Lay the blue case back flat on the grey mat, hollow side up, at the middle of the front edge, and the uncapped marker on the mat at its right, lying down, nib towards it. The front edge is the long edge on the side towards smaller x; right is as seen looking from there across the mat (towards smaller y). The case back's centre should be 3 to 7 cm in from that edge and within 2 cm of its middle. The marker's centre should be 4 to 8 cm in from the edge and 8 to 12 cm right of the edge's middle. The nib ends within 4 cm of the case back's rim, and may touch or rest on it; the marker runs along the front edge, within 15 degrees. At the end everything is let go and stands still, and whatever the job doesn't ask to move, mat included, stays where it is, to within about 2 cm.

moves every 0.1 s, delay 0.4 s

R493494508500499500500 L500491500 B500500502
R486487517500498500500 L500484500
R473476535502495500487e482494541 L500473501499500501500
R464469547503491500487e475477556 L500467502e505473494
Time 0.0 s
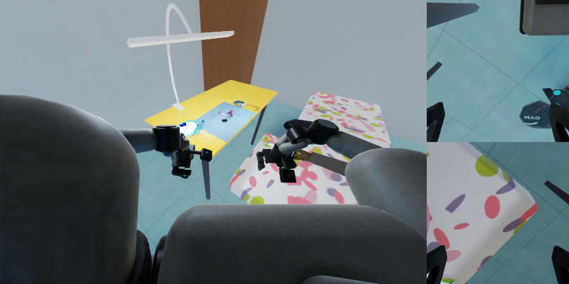C546 R561617320499600499400499502089e619559260 L471615320501600502498502400089e414527266

R458470558505488499483 L500471502e506473494
R455475564506488500491 L500477503
R449488560504487500489 L500489502
R448495556502486500495e434488556 L500497500
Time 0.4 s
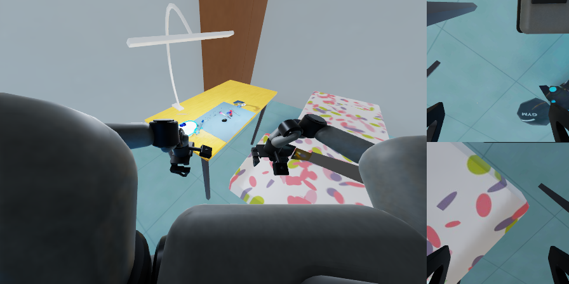C546 R553614325499600494400499498079e614559269 L470608319500600500499500400089e415524265

R450496551502488500500e432487547
R452493546502490501500 Le506489500
R461494534502492501500 Le507488500
R471497522501495500500 L501497504
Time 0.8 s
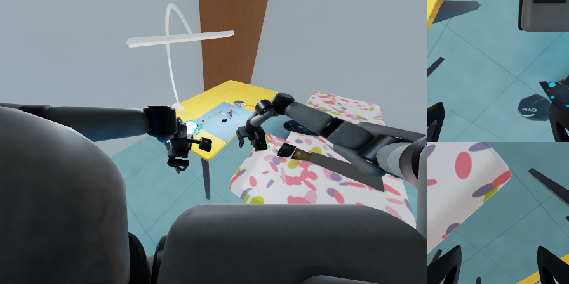C546 R537608349500600498401499483062e596553292 L470601320500600501499501400089e416517263

R484498510501496500500e475489508 L503497503
R494499503e491490503 L501502498
R499497501 L500502498
R502499501
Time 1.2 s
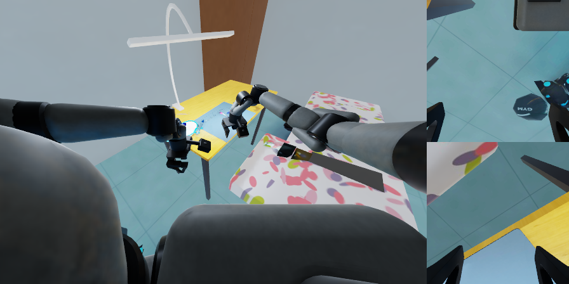C546 R522608365499600499404499473060e573550306 L469601319499600499500499400089e417514263

R502500500
hold
hold
hold
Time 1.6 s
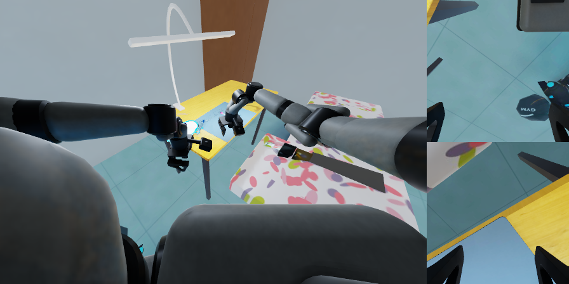C546 R519607367499600500404499471060e568548308 L470601320500600500498500400089e417514263

B505501506
B510503511
B514504516
B518505517
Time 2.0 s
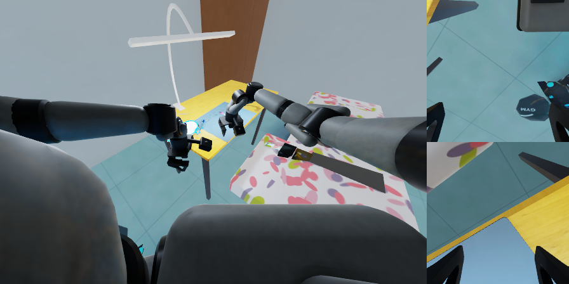C546 R519607367499600500404499471060e568547308 L470601320500600500498500400089e417514263

B518505519
B519505518
B519505518
B519505518
B519505518
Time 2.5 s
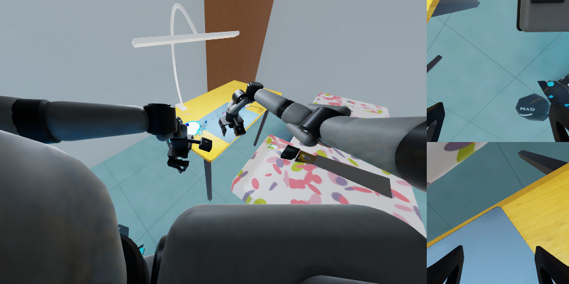C546 R519605370499600500405499470060e568545311 L470598323500600500499500400089e418511265

B518505518
B518505518
B518505518
B518505518
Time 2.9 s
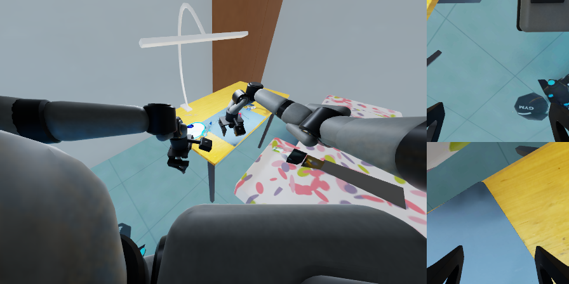C546 R520607368499600500404499471060e568547309 L471600321500600500498500400089e418513264

B519505518
B519505518
B519505518
B519505518
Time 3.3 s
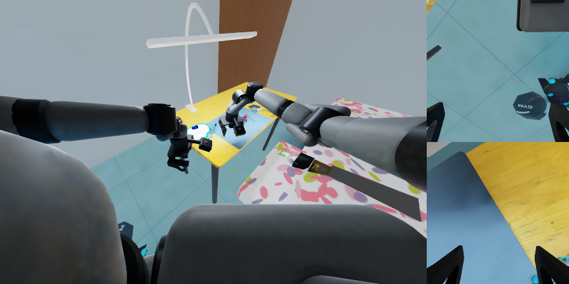C546 R522609366499600500404499471060e570549307 L472602319500600500498500400089e419515262

B519505518
B518505518
B518505518
B518505518
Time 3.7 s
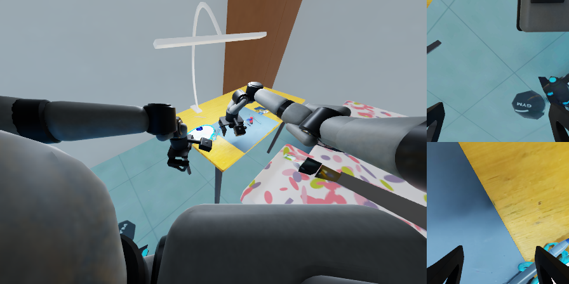C546 R517607371499600500405499470060e566547312 L468601323500600500500500400089e416514266

B519505518
B519505518
B519505518
B519505518
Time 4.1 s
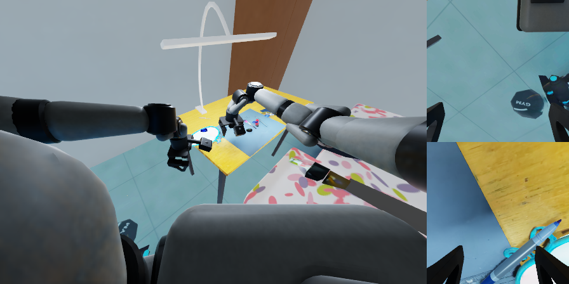C546 R520607367499600500404499471060e568547308 L471600320500600500498500400089e418513263

B519505517
B519505518
B519505518
B518505518
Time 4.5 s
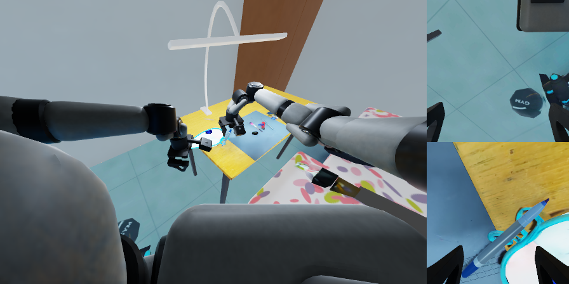C546 R521605367499600500404499471060e570545308 L472598320500600500498500400089e419511263

B518505518
B518505518
B519505518
B519505518
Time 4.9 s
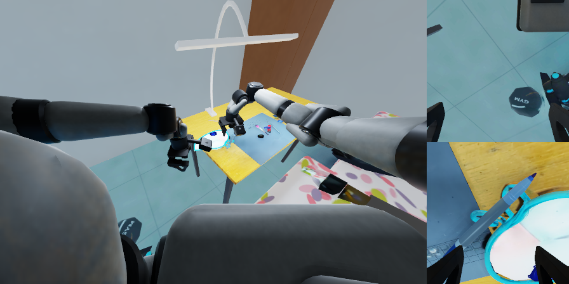C546 R521610369499600500404499471060e569550310 L471603322500600500499500400089e419517265

B519505518
B519505518
B519505517
B519504518
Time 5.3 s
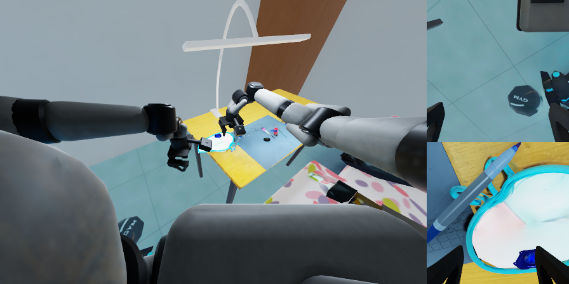C546 R518606368499600500404499471060e566546309 L469600321500600500498500400089e416513264

B519504518
B518504518
B514503512
B509502507
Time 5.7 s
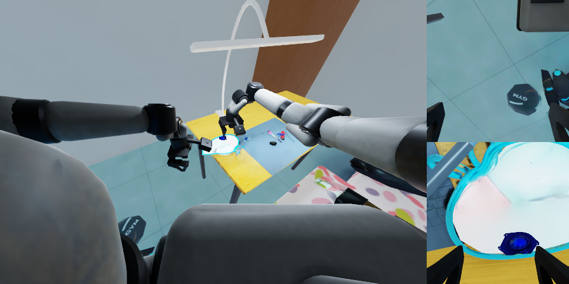C545 R519605368499600500404499470060e568545309 L470598321500600500499500400089e417511264

hold
hold
hold
hold
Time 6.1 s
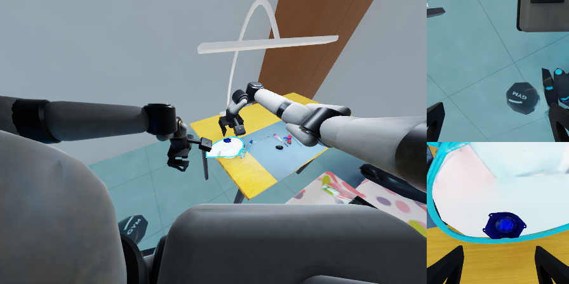C546 R518609366499600500404499471060e566549306 L469602319500600500498500400089e416516262

R499512500500499500500
R498525499500498500500
R497531496
R498531494e494513499
R498516497e496502500
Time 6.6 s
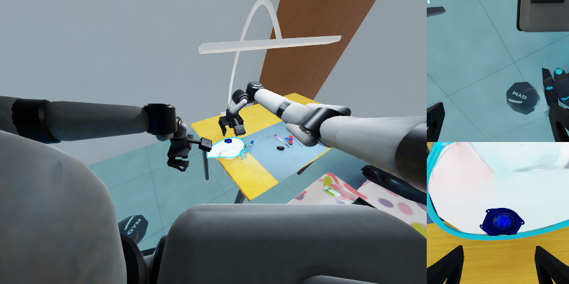C546 R519609366500600501404500471060e566550306 L469602318500600500498500400089e416516262

R499503500
R500499502
hold
hold
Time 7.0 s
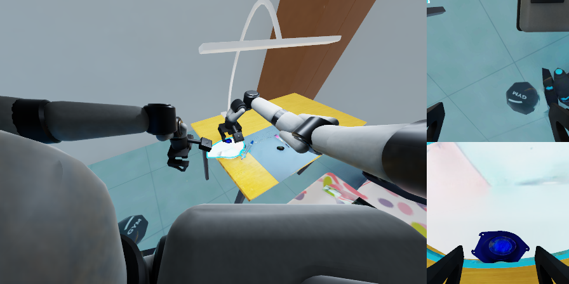C546 R518620365499600500405499469060e564556305 L469602318500600500498500400089e416516262

hold
hold
hold
hold
R500501500500507500500
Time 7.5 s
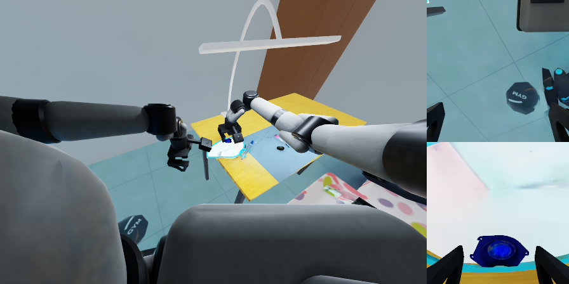C546 R518620365499600500405500469060e564555306 L469602318500600500498500400089e416516262

R500501499500514500500
R503501499500513499495
R505502499500511499495e512488498
R503503498500505499470e506488499
R502500499500501500473
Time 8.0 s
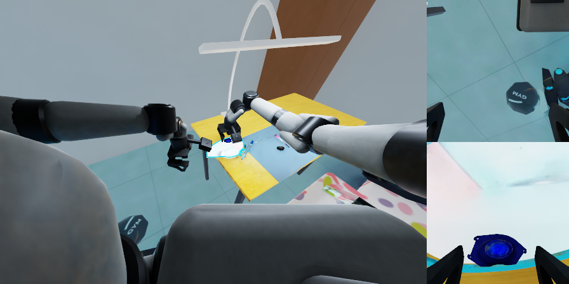C546 R517620365499600500403499476060e565555305 L469602318500600500498500400089e416516262

R502500499500500500482
R501500499500499500482
R501500499500499500482
R502498495
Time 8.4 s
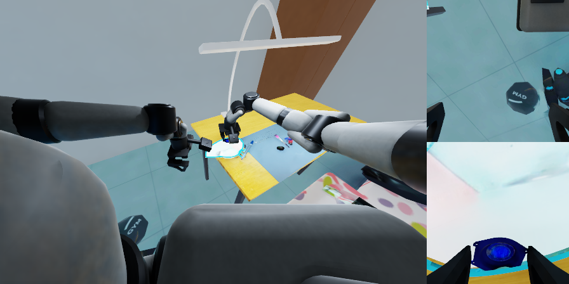C546 R518620365500600501401500489047e569552304 L469602318500600500498500400089e416516262

R504497491
R507490490
R509482492e515478496
R509476496e512472498
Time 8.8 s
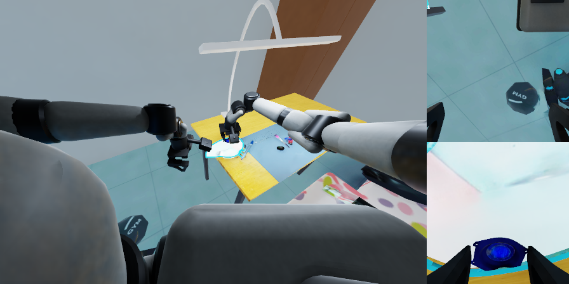C546 R518620365500600500401500489047e570552304 L469602318500600500498500400089e416516262

R507472500
R503482501
R503495500
R501501499
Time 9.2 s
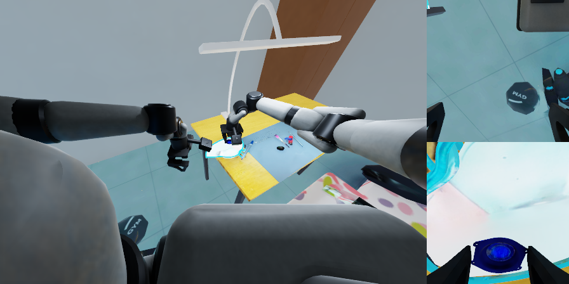C546 R520617360500600499401500488047e575549303 L469602318500600500498500400089e416516262

R501501499
R501501499
R501501499
hold
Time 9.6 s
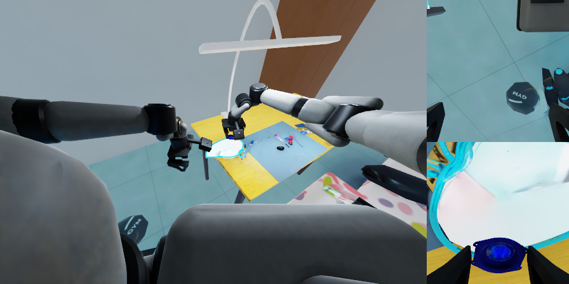C546 R521610361499600501401499488047e577543302 L469602318500600500498500400089e416516262

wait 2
R512499496
R523498493500501500490
R544496490500504500490
R557494488500506500490
R567494485500507500490
R570495484500508500490
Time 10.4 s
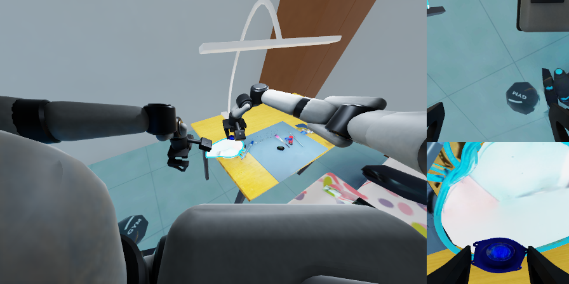C546 R523610359500600500401500488047e580543301 L469602318500600500498500400089e416516262

R568497483500508500490
R568500481500507500490
R569502481500506500490
R569502482500506500490
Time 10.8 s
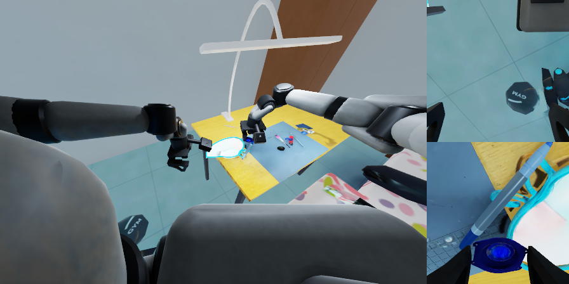C546 R545609354500600501400500496047e594538291 L469602318500600500498500400089e416516262

R567503481500505500490
R566504480499504500490
R557511483
R547518486e511512486
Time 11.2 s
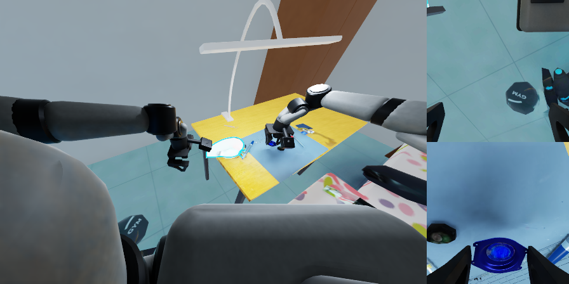C546 R572609347500600501400500506047e607533278 L469602318500600500498500400089e416516262

R527525489e508518493
R511529490
R498522494
R495511500
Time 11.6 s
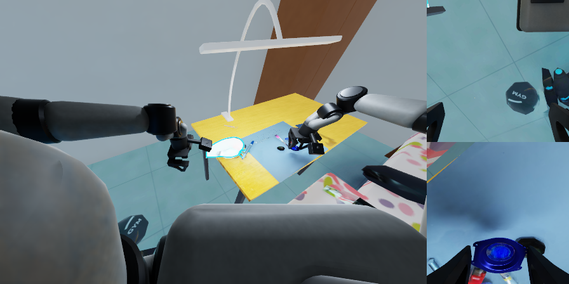C546 R596611341501600502401500511047e613532270 L469602318500600500498500400089e416516262

R497502503501499501514
R497500503501499501514
R498500502501500501512
R498499502
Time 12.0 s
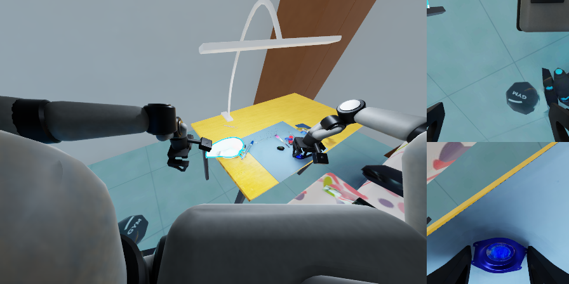C546 R602620337501600499401501511047e615538268 L469602318500600500498500400089e416516262

R498498503
R498498502
R500499501
R500499501
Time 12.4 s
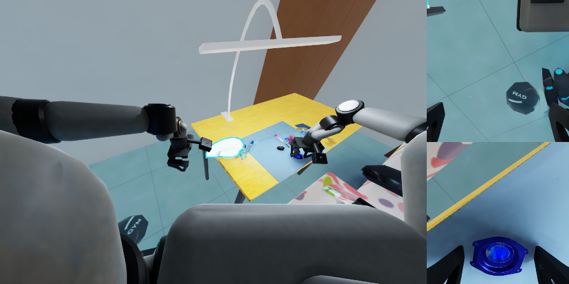C546 R602621338501600499401501511059e615538268 L469602318500600500498500400089e416516262

hold
hold
hold
R500488500
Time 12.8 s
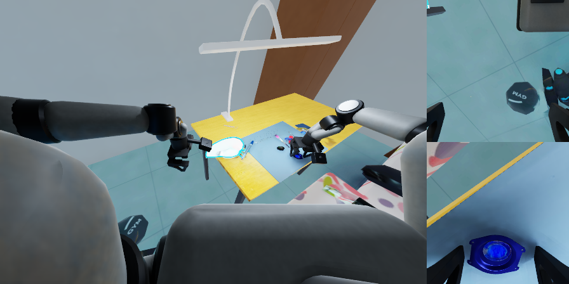C546 R601621338500600500401500511059e615538268 L469602318500600500498500400089e416516262

R499476500
R491469503
R483469504500501499500
R460479507500507499500
R443487513501513499500
R431493515500515500492
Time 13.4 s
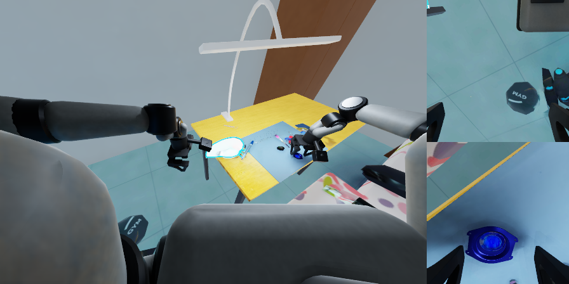C546 R600616339499600500401499512059e614536268 L469602318500600500498500400089e416516262

R432495515500518500492
R432498513500518500490
R431499511500517500500
R438503510500513500494
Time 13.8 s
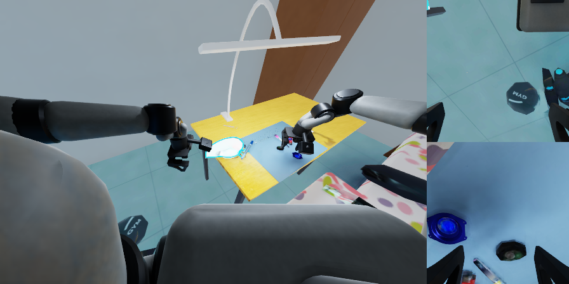C546 R583609342500600500403500526058e612530270 L469602318500600500498500400089e416516262

R443507508499510500500
R463514504499506500500e486520518
R477518501
R494515498
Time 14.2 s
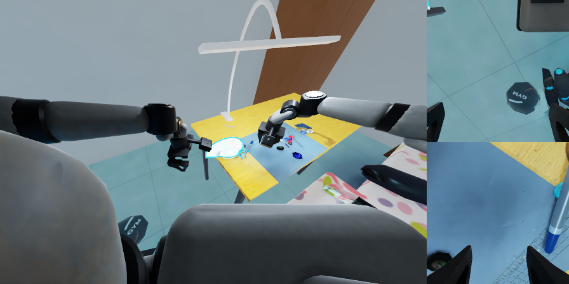C546 R557609348500600501414499550045e607533277 L469602318500600500498500400089e416516262

R500507499
R503503500
R503502500
hold
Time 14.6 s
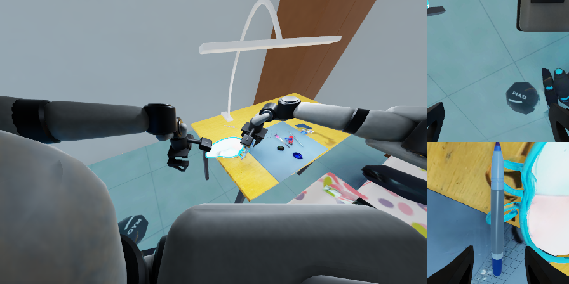C546 R543612350499600501417498555043e603539284 L469602318500600500498500400089e416516262

hold
hold
hold
hold
